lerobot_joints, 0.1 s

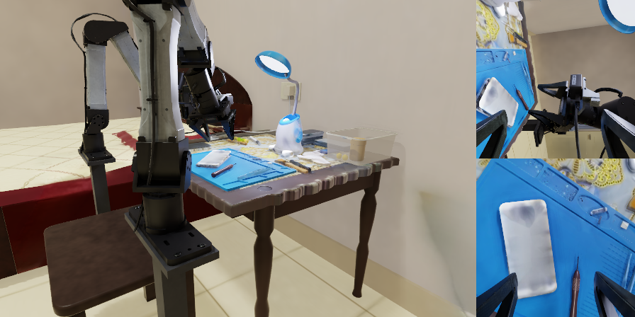R joints 50 94 65 -39 14 13, 266 -51 83, 41 12 -90, 54 -83 14, 71. L joints -5 95 33 47 71 -68, 316 121 149, 22 -97 -9, -10 -11 99, 86. Camera -151 -736 241, 55 79 -27, 82 -58 0
{"right_j1.pos": 50.4, "right_j2.pos": 94.5, "right_j3.pos": 65.0, "right_j4.pos": -39.3, "right_j5.pos": 13.8, "right_j6.pos": 13.5, "right_grip.pos": 73, "left_j1.pos": -5.4, "left_j2.pos": 94.9, "left_j3.pos": 32.6, "left_j4.pos": 46.7, "left_j5.pos": 71.2, "left_j6.pos": -68.1, "left_grip.pos": 88}

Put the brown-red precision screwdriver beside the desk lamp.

{"right_j1.pos": 52.1, "right_j2.pos": 89.4, "right_j3.pos": 56.8, "right_j4.pos": -37.7, "right_j5.pos": 21.7, "right_j6.pos": 17.7, "right_grip.pos": 73, "left_j1.pos": -5.4, "left_j2.pos": 94.9, "left_j3.pos": 32.6, "left_j4.pos": 46.7, "left_j5.pos": 71.2, "left_j6.pos": -68.1, "left_grip.pos": 88}
